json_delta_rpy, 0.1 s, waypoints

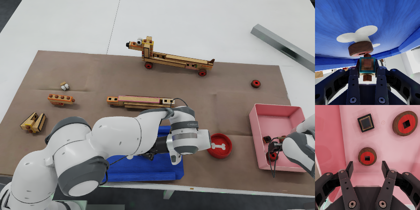R 323 -563 72, -1 0 -100, 1 -100 0, 65. L 303 91 50, -2 87 -49, -96 12 25, 32. Camera 0 -1 975, 51 1 -86, 6 -100 2

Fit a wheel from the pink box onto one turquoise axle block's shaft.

{"right": {"position": {"x": -0.8, "y": 0.4, "z": -0.2}, "rotation": {"roll": -0.2, "pitch": -0.2, "yaw": -0.1}, "grip": 0.75}, "left": {"position": {"x": 11.3, "y": -12.1, "z": -5.5}, "rotation": {"roll": 0.1, "pitch": 0.7, "yaw": -1.6}, "grip": 0.00}}
